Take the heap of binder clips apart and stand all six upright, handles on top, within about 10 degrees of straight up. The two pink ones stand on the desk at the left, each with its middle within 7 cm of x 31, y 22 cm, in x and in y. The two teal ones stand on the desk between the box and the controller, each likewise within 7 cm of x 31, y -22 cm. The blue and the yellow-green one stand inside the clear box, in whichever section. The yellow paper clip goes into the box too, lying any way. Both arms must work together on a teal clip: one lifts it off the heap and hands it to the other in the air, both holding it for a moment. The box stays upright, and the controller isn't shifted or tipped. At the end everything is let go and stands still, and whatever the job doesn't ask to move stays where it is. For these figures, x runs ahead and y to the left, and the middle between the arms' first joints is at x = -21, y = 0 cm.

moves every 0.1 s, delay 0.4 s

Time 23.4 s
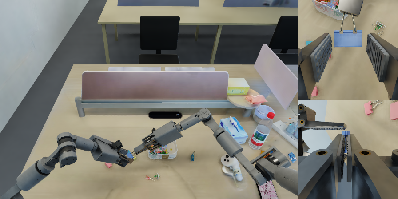C540 R487688396416550480545586526003e596658355 L477693390554578532551499414041e385672336

R524458521507507480500 L472528519480492526500
R533473530507507480500e498453521 L473529519480492527500
R542488537507507481500e498461515 L473529518481492528500
R544499538506509481500 L480521514486494522500
R543503537506508481500 L487513510491495515500
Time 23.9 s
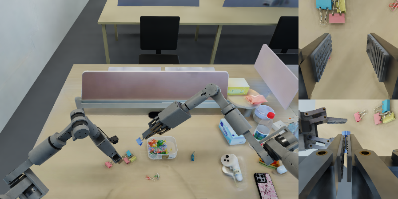C540 R497668404432573492569568525003e601642364 L462703396520598508562494422041e395658350

R533522527506508480500 L494506505496497508500
R522538519507508481500
R515551512507508481500
R511558508507508481500
R507556504505506485500e475523492
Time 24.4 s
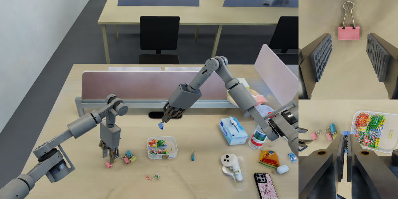C540 R520669424464593512592533519003e599625370 L452714401486598484572499430041e415643360

R505552502503505488500e476524491
R501545500501502494500
R499538498
R501529499
R501521499
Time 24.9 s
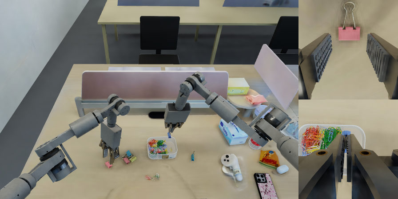C540 R526700429497597526600501507003e590632368 L452714401486598485571499430041e417643360

R500513499 Le495496503
R500507499 Le495495503
R500502500 L498500501
hold
hold
